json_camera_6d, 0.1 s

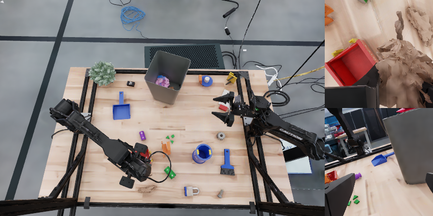R 251 -8 940, -97 -16 16, 22 -76 61, 80. L -103 268 876, 21 45 87, -33 87 -37, 19. Camera 1031, 0 -40 -92
{"right": {"position": [0.251, -0.008, 0.940], "rotation": [-0.024, -0.627, -0.779, 0.224, -0.762, 0.607], "gripper": 0.080}, "left": {"position": [-0.103, 0.268, 0.876], "rotation": [0.918, 0.210, -0.335, -0.334, 0.867, -0.370], "gripper": 0.019}}

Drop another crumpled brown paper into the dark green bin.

{"right": {"position": [0.251, -0.008, 0.940], "rotation": [-0.024, -0.627, -0.778, 0.224, -0.762, 0.607], "gripper": 0.080}, "left": {"position": [-0.079, 0.239, 0.875], "rotation": [0.922, 0.130, -0.365, -0.272, 0.889, -0.369], "gripper": 0.000}}
